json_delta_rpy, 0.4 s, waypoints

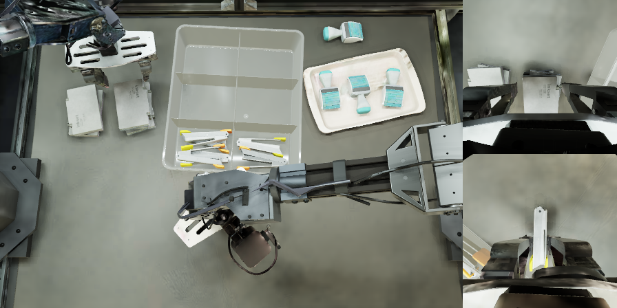R -8 33 29, 1 -5 -100, -68 73 -4, 18. L 238 216 66, 2 0 -100, 20 -98 1, 64. Camera -120 -1 850, 26 2 -97, 1 -100 -1

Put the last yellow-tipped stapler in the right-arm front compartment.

{"right": {"position": {"x": 25.0, "y": -10.1, "z": 80.3}, "rotation": {"roll": 4.1, "pitch": 1.5, "yaw": -28.4}, "grip": 0.00}, "left": {"position": {"x": 0.2, "y": -0.1, "z": 0.1}, "rotation": {"roll": 0.1, "pitch": 0.1, "yaw": 0.0}, "grip": 1.00}}
